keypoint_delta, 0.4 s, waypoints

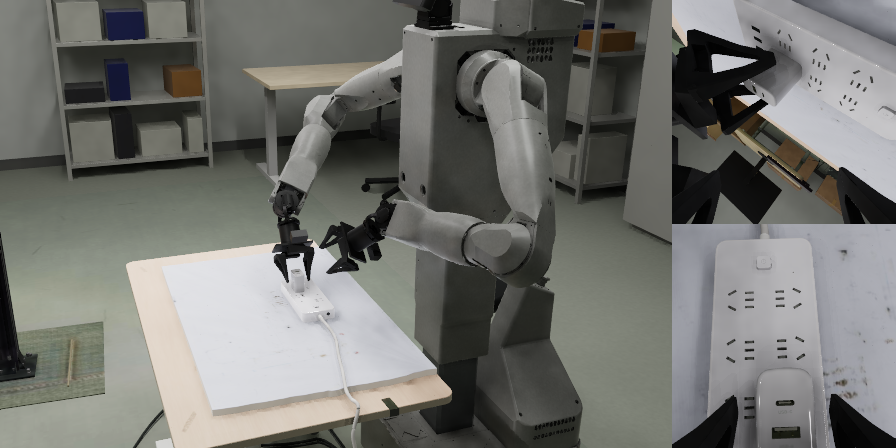R -102 835 1873, 19 79 -59, -95 0 -30, 56. L -22 754 1810, -75 61 25, 24 61 -76, 71. Camera 897, 0 34 94, 100 0 0

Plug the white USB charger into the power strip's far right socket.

R498464514496499498505500501 L500500500501503496499497503
